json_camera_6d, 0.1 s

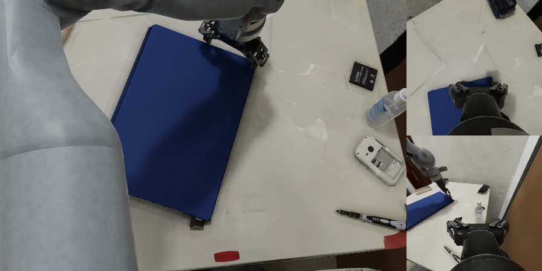R 399 10 803, -38 -56 73, 92 -29 26, 102. L 56 -165 960, -3 15 99, 87 50 -5, 95. Camera 858, 15 -30 -94
{"right": {"position": [0.399, 0.010, 0.803], "rotation": [-0.065, -0.776, -0.627, 0.921, -0.289, 0.262], "gripper": 0.102}, "left": {"position": [0.056, -0.165, 0.960], "rotation": [0.498, -0.855, 0.144, 0.867, 0.495, -0.054], "gripper": 0.095}}

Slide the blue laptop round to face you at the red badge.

{"right": {"position": [0.399, 0.010, 0.803], "rotation": [-0.065, -0.776, -0.627, 0.921, -0.289, 0.262], "gripper": 0.102}, "left": {"position": [0.033, -0.173, 0.961], "rotation": [0.470, -0.868, 0.162, 0.881, 0.473, -0.022], "gripper": 0.092}}
